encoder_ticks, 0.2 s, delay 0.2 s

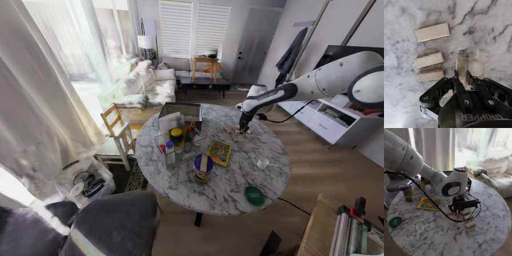R joints -28 48 5 -84 -4 135 -72, 658 -295 37, 2 -1 -100, -75 66 -2, 24. Camera 351 457 577, 60 -53 -60, -63 -78 6
1729,2590,2104,1087,2006,3579,1233,24

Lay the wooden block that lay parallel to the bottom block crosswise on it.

1823,2377,2115,839,2002,3615,1376,0
